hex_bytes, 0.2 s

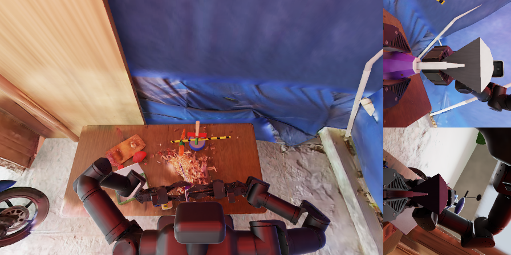R -22 1033 149, -99 12 -10, -14 -42 90, 10. L -25 1086 174, 97 11 22, 15 43 -89, 44. Camera 1268, -1 90 44, 100 1 0

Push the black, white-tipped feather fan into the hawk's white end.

7DC7F97FD800800800FFF800800800800800800FFF
